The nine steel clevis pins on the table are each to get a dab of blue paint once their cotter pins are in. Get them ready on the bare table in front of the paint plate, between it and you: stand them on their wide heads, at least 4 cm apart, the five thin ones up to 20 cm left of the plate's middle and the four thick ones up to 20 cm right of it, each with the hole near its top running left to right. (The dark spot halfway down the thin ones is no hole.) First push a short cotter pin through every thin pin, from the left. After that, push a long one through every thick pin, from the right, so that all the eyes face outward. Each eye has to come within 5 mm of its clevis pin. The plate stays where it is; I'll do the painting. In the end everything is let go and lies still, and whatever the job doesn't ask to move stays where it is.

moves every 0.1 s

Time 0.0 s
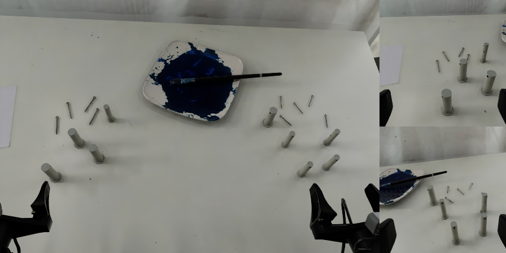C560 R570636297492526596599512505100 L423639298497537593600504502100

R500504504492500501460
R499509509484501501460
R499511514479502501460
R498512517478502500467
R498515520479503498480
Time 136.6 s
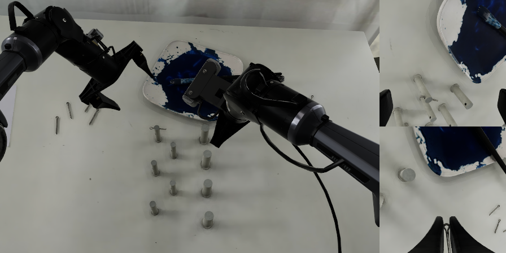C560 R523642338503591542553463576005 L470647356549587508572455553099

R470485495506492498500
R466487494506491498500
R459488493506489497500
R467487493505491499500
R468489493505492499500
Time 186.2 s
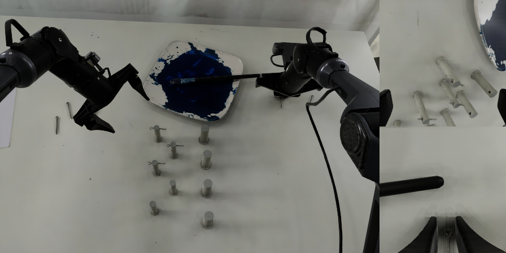C560 R565679377501596527600501494016 L468653344549587498573460556100

R500504496
R500504496
R500504496
R500504496
R500503496
R500503496499499500495
R500503496499499500495
R500503497499500500493
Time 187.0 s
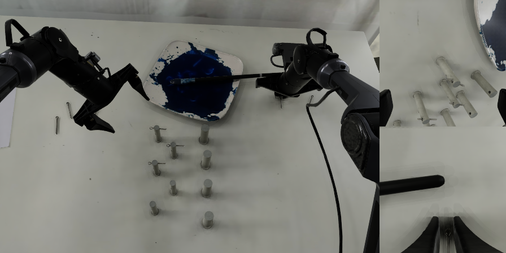C560 R565679377501596528600501495011 L468653344549587498573460556100

R500503497498500500494
R500503497498500500495
R500503498499500500495
R501502499
R501502499
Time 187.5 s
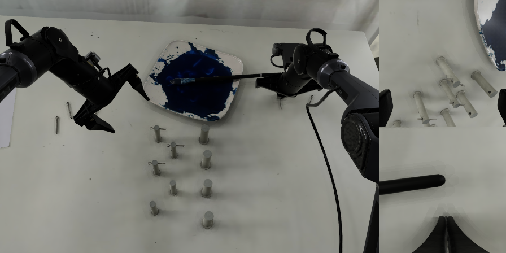C560 R565679377501596528600501495000 L468653344549587498573460556100

R501502498
R501502498
R501502499499500500505
R500502499
R500502499
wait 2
R500497499 L503496496500499495500
R500493499 L505493492499498491500
R500491499497501500523 L507494490499497489500
R499489498495501500523 L507497491498497489500
R498488500495501500514 L507499492498498491500
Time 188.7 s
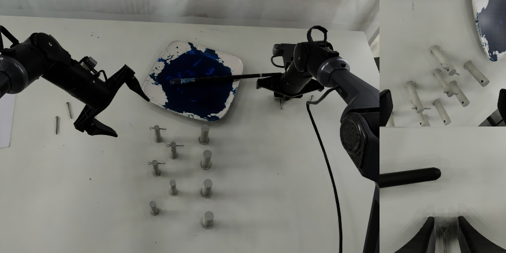C560 R565679375502598522600500495021 L469651341558581498566454560100

R496486502493502501500 L505500495499499494500
R495484502490503502500 L503500498500500497500
R495485502493502502500
R496485504
R498485508503501501500
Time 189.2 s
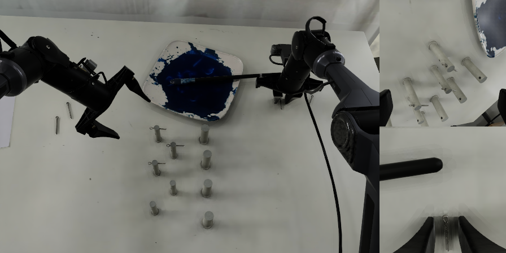C560 R565679373501600507600499494022 L470651341560580498564453560100

R498484510505501501500
R498484511506501501500
R498484511506501501500
R498485509505501501500
R499487507504501501500
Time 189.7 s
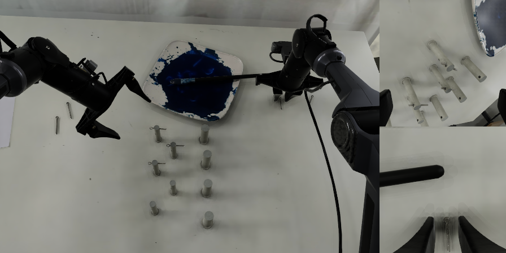C560 R564677374501600509600500493022 L470651340561579498564452560100

R499491505
R500495503
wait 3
R500504499499500500500
R500508498498501500500
R500510497
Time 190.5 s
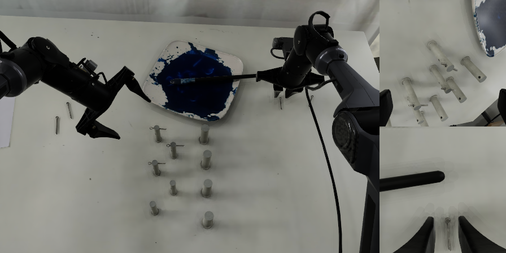C560 R564676375500599511600501492022 L470651340561579498564452560100

R500512496
R501514496497501500500
R500516497
R500517498
R500513499
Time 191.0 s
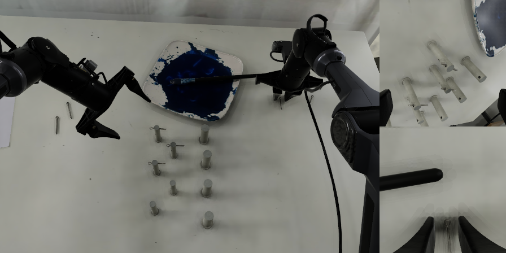C560 R564678374500600509600500491022 L470651340561579498564452560100

R500510499
R500508499
R500508499
R500508499
R500508499
R500507498499500500495
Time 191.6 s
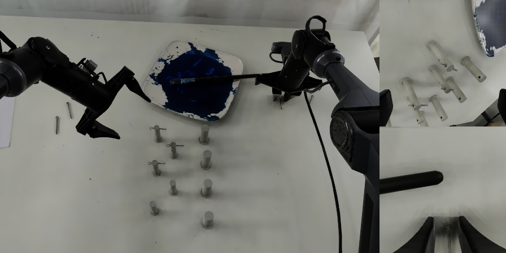C560 R564679375500600509600501491021 L470651340561579498564452560100

R500505498499500500495
R501505498499500499495
R501505498499500499495
R501505498499500499495
R501505498499499499495
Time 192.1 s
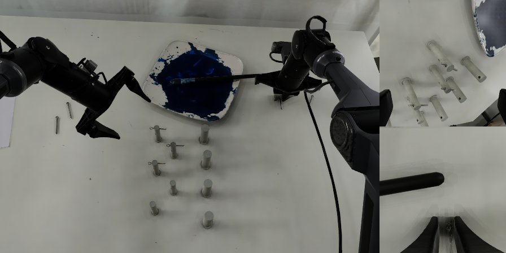C560 R564679375500600510600501491013 L470651340561579498564452560100

R501504498499499499495
R501504497499500499495
R501504497499500499495
R502504497499500499495
R503504497498500499495
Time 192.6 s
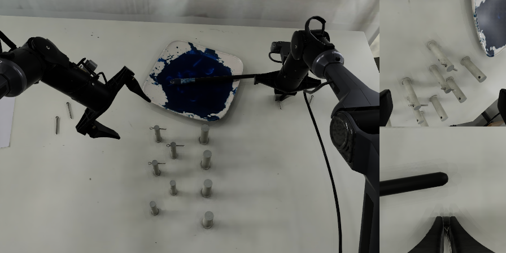C560 R564679375500599510600501491005 L470651340561579498564452560100

R502504497498500499495
R502504497
R502504497498500500507
R502503498
R502503498
R502503498
R502503499
R502503499
R502503499
R502503499
R502503499
R502503499
R502503499
R502503499
R502503499
R499480493500499500500
R496457486501497500500
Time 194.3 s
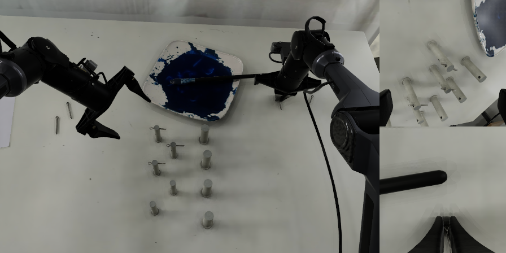C560 R564679373500600509600501491005 L470651340561579498564452560100

R485443474502492499500
R473430472507488500500
R465435475509485500500
R462447477508484500500
R463457478507484500500
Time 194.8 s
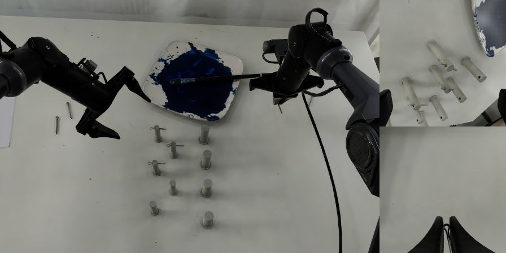C560 R556663361502600509600498506005 L470651340561579498564452560100

R473466485506488501500
R472468485507488501500
R469467483507486501500
R464466479507484501500
R471469487507487502500
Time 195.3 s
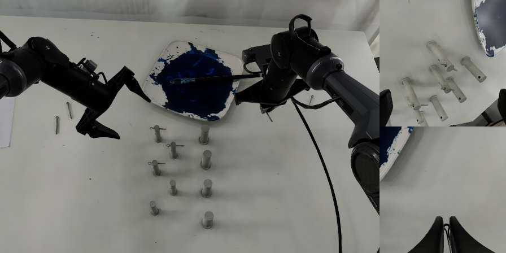C560 R545657351502599510597496523005 L470651340561579498564452560100

R470471487507487502500
R468471484507485502500
R466471481508483502500
R461471479508481502500
R459472479508481503500
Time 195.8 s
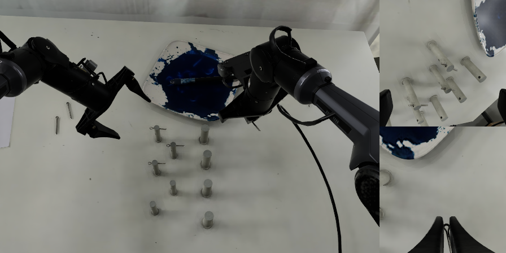C560 R534653342501599511590494543005 L470651340561579498564452560100

R462473482508483503500
R461474482508482504500
R460475481508481504500
R463476483508482504500
R462477482508482504500
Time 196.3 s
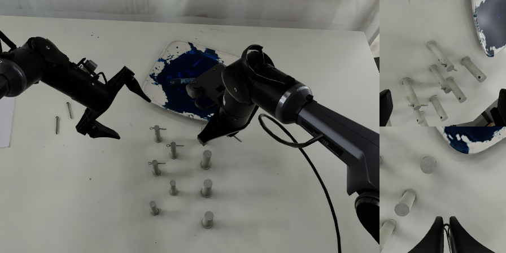C560 R523651333500599514579492561005 L470651340561579498564452560100

R460477481508481504500
R463478483508483504500
R461479481507482505500
R459480480507481505500
R461480482507483505500
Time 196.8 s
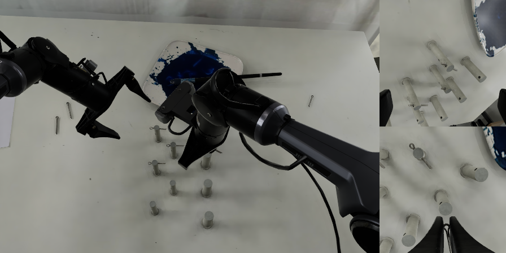C560 R509650323497599516560489579005 L470651340561579498564452560100

R460481481507482505500
R458483480507482505500
R459484482506482505500
R456486482506482506500
R454488482505482506500
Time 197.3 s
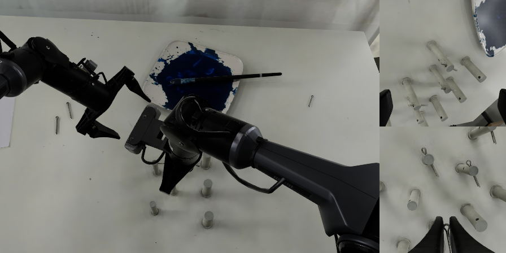C560 R497652314495598518539486591005 L470651340561579498564452560100

R455489482505483505500
R455493483505483505500
R455498484505484504500
R454501484504484504500
R463495489503488505500
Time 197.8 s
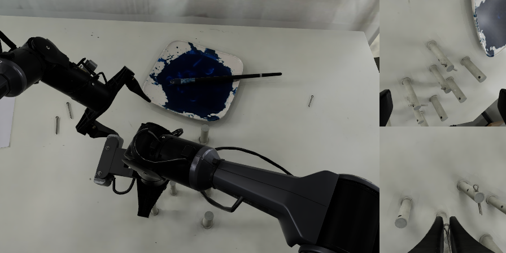C560 R483659307495598518519484597005 L470651340561579498564452560100

R469499494502491504500
R473503499502494504500
R475506500502495503500
R476503499502495503500
R477498500502495504500
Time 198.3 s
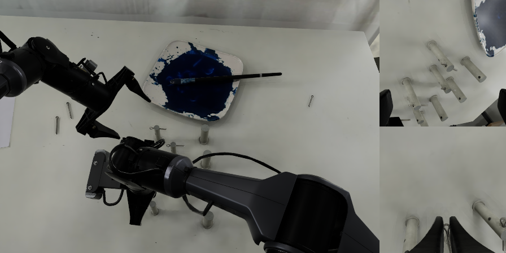C560 R478668306499599516511484598005 L470651341561579498564452560100

R479492500502496505500
R485486502502497506500
R489482504502498507500
R492480505502498507500
R492480504502499507500
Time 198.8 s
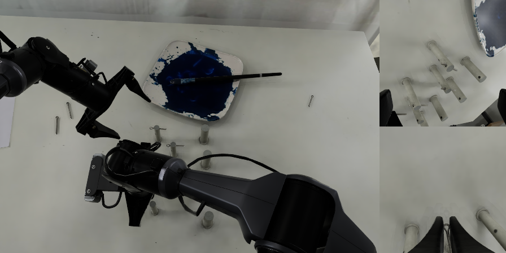C560 R478671306500599516509484598005 L470651341561579498564452560100

R494479504502499507500
R495478505502499508500
R496478505502499508500
R493478505502499508500
R490478503502500508500
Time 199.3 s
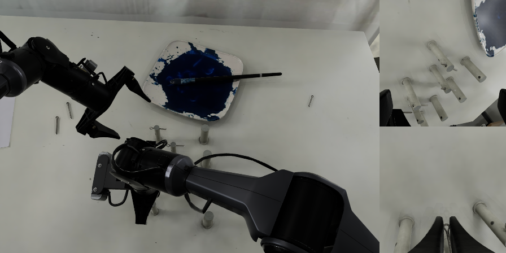C560 R480671307500599516508484598005 L470651341561579498564452560100

R488478502502500508500
R488478502502500508500
R488478502502500507500
R488479501502500507500
R489482501502500507500
R491487501501500505500
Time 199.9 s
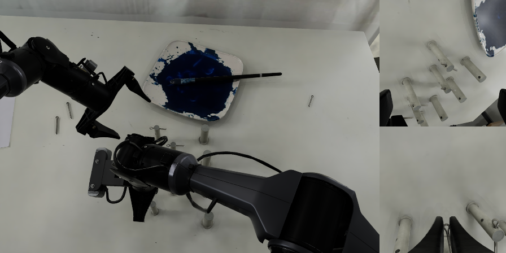C560 R479666308495598518509483598005 L470651341561579498564452560100

R494493500
R497498499
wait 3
R501499500500503501500
R501498501500506502500
R501498502500509503500
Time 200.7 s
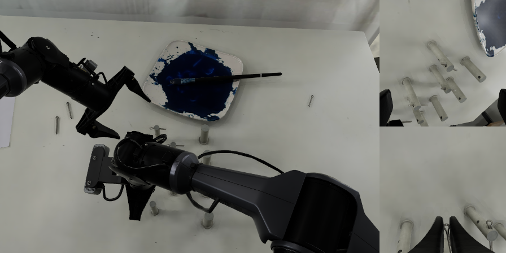C560 R477664308493598518512483598005 L470651341561579498564452560100

R502499502500511503500
R502501501500508502500
R503503501500505501500
R506503500
R508503499
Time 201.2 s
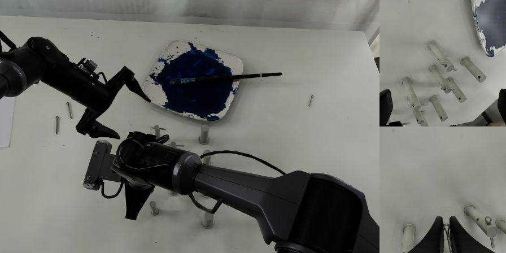C560 R477664308491598519520483597005 L470651341561579498564452560100

R510503500
R510503501
R508503502
R506502502
R504502501
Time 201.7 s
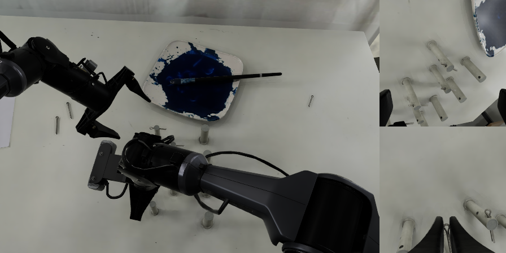C560 R479664308491598519520483596005 L470651341561579498564452560100

R504503501
R504503501
R504503501
R503502501
R502501501
hold
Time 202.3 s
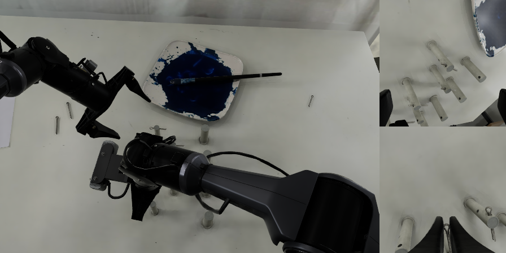C560 R480665308491598519521483596005 L470651341561579498564452560100

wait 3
R502500502
R503500503
R504500502
R504500501
R505500500
